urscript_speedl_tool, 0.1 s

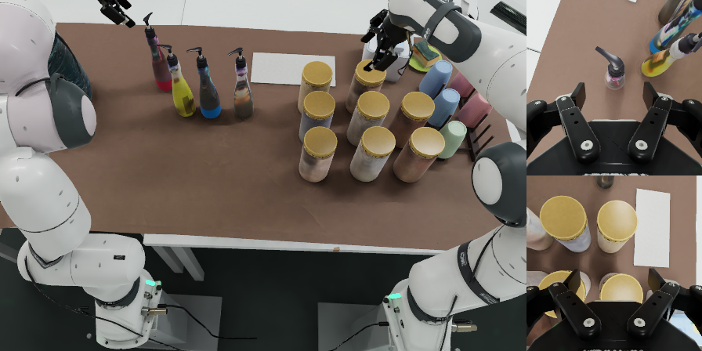R 276 815 764, -41 90 12, 1 -13 99, 88. L -363 778 874, 44 89 12, 28 -1 -96, 71. Camera 1077, 0 90 44, 100 0 0

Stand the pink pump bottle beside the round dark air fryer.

speedl(in_tool([0.000, 0.000, 0.000, 0.00, 0.00, 0.00]), a=5) # right
rq_move(0) # right
speedl(in_tool([0.001, 0.007, 0.000, 0.00, 0.00, 0.00]), a=5) # left
rq_move(47) # left
